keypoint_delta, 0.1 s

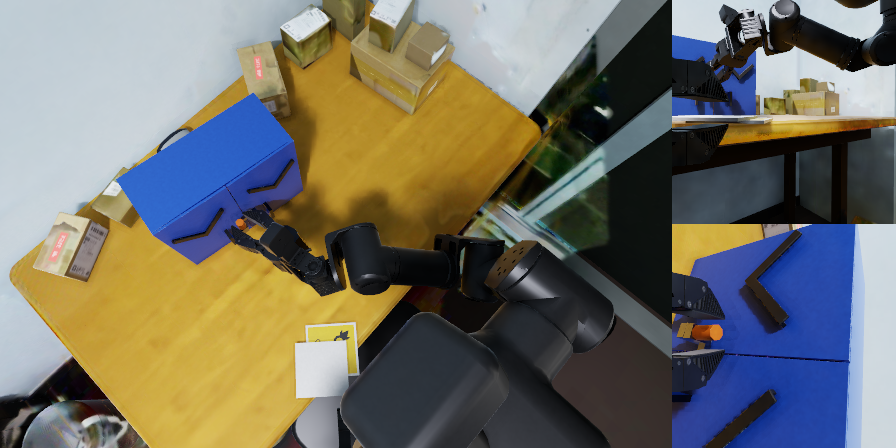R -211 900 289, -74 42 52, 57 0 82, 34. L 17 1011 -120, -5 1 100, 0 100 -1, 25. Camera 1028, 0 95 31, 100 0 0

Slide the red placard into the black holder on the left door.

R522489483497500496501500504 L497510520501503500501494500
